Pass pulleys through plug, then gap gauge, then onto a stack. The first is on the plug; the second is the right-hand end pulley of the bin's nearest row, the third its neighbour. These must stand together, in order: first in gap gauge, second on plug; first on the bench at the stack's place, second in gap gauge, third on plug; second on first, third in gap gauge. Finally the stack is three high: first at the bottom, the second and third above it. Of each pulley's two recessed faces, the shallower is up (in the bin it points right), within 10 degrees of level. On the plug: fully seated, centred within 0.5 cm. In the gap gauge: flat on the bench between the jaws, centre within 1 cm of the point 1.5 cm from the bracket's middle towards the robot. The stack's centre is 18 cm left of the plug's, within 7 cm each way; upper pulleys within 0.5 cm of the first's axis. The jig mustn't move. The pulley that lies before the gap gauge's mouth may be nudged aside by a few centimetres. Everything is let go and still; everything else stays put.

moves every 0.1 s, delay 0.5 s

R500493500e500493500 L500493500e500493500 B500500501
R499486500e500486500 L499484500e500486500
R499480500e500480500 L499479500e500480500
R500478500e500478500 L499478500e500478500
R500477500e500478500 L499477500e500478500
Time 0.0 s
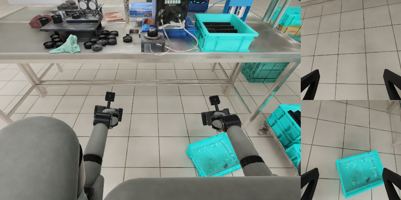C545 R585661380512569571598479504089e575602265 L444656382485566574598521501089e456602265

R500477500e500478500 L500476501e500478500
R500477501e500478500 L499477500e500478500
R499477501e500478500 L499477500e499478500
R499477501e500478500 L499477500e499477500
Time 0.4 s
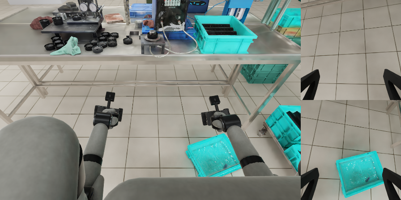C545 R587663379512569571598479504089e578604264 L446657381485566574598521501089e458605264

R500477500e500477500 L499477500e500477500
R500477500e500477500 L499477500e500477500
R500478500e500478500 L500477500e500478500
R500478500e500478500 L500477500e500478500
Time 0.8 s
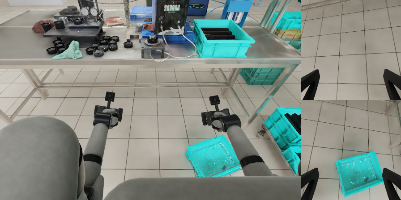C545 R585659381511569571598479505089e576601266 L444654383485566574598521501089e457601266

R500478500e500478500 L500477500e500478500
R500478500e500478500 L499477500e500477500
R499479500e500480500 L499479501e500479500
R499486500e500487500 L499486500e500487500
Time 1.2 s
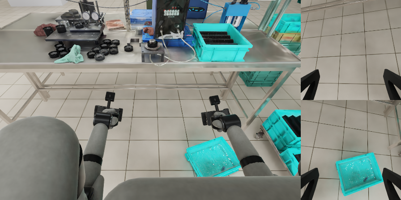C545 R587663379511569571598479505089e579604264 L446657380485566574598521502089e459605263

R500493500e500493500 L500492500e500493500
R500497501e500497500 L500497500e500497500
R500498501e500498500 L499498500e500498500
Re500499500 L499498500e500499500
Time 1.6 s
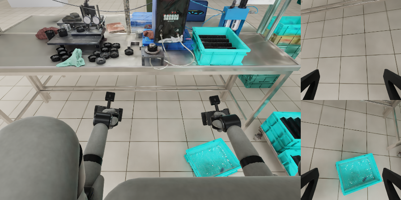C545 R580662382512569571598479504089e571604267 L440656384485566574598521501089e452604267

L499498500
L500498500
L500498500
hold
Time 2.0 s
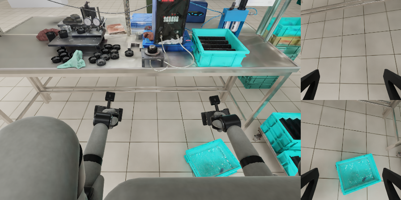C545 R584663382511569571598479505089e576604267 L443657383485566574598521502089e456604266

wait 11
R498491502498496499475 L504494496498503501495
R496484504496493498475 L509489492497506501495
R491468509492486496486 L518478485495512502500
R490457512490481494500 L526475477492517502500
R491449515490478493500 L529472473490519502500
R494448514489478493500 L526471473490518503500
R494450512488478492500 L527470474491519503500
R495449512489479492500 L528470475491519503500
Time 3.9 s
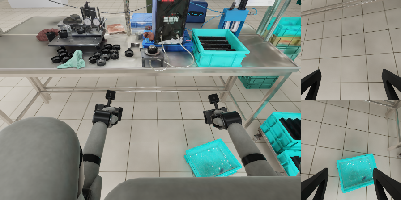C545 R581659382505574567596478516063e581600270 L446652381488568572597523494084e452604264

R501451509489479492500 L526467476491519504500
R508454504489480492500 L527467476491519503500
R514457498489481492500 L527467475491519503500
R516459495490480492500 L526467475491518503500
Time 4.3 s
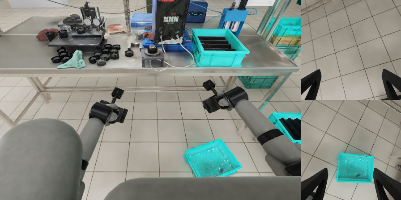C545 R574640387491584554584477550064e593585280 L458642370504578563591523466084e441599261

R522463488490481493500 L526467475491518503500
R527466482490481493500 L526466476491518504500
R534471474489482493500 L526466475491519504500e484446526
R538474469489482493500 L526464476492519503500e488441526
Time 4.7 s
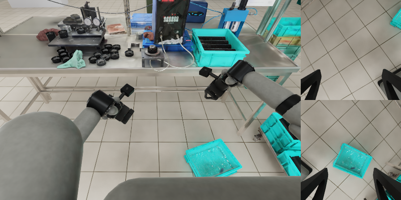C545 R573624387485592535562481576064e601564288 L470630360516585550578520441084e430588264

R544477463489482493500 L523463479493518504500
R546478459490481493500 L524463480493518503500
R548480456490482493500 L523468479492516503500
R548481455489483493500 L520471482493514503500e506449516
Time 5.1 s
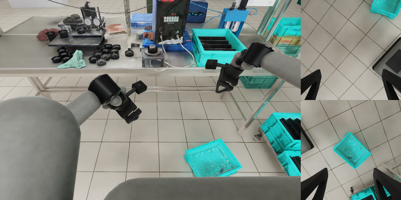C545 R581611381485597517536489593064e607547287 L482618349524592531559512420084e423572273

R542483459490485494500 L514479488495510502500e505458511
R536485465491486495500 L508483496499506501500
R524490475493490497500 L504491500
R516493484496495498500 L503499497
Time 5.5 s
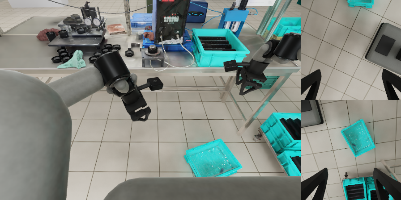C545 R598603366492600501509500600064e614534278 L492606340525596515537505407084e421553281

R509496493 L502500498e501488500
R504497497 L502500498e501488500
R500499498 L500498501
R501499498 L500497503
